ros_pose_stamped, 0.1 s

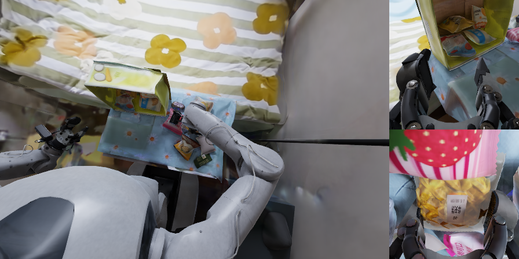R 359 -175 10, 0 -1 -100, 98 -17 0, 83. L 239 350 147, 84 -54 1, -54 -84 1, 55. Camera 215 -202 868, 14 3 -99, 19 -98 0
right_pose: {position: {x: 0.3587, y: -0.1753, z: 0.0098}, orientation: {x: 0.766, y: 0.643, z: -0.003, w: 0.001}}
right_gripper: {position: 0.0831}
left_pose: {position: {x: 0.2390, y: 0.3502, z: 0.1472}, orientation: {x: 0.676, y: -0.195, z: 0.682, w: 0.200}}
left_gripper: {position: 0.0551}

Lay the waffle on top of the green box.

right_pose: {position: {x: 0.3586, y: -0.1762, z: 0.0134}, orientation: {x: 0.766, y: 0.643, z: -0.002, w: 0.001}}
right_gripper: {position: 0.0775}
left_pose: {position: {x: 0.2390, y: 0.3502, z: 0.1473}, orientation: {x: 0.675, y: -0.194, z: 0.683, w: 0.200}}
left_gripper: {position: 0.0552}
